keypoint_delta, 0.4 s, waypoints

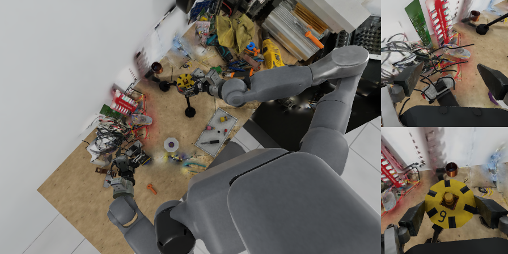R -21 910 324, -63 68 37, 58 8 81, 81. L -277 917 20, -12 58 80, 99 -1 16, 88. Camera 1094, 0 99 12, 100 0 0

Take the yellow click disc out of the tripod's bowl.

R500476504523501536475494468
